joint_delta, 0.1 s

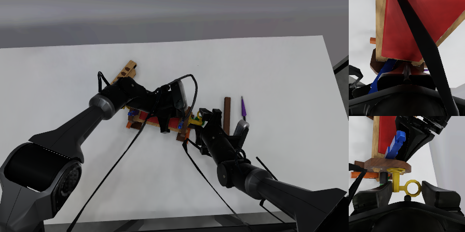R joints 35 117 -45 38 -30 94, 379 -69 115, 75 24 -62, 66 -21 72, 54. L joints -24 136 -94 -51 50 101, 402 -6 101, -2 -64 -77, 100 -2 -1, 0. Camera 177 18 774, 31 -1 -95, -3 -100 0

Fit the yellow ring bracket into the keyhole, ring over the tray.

R490497485487535509488
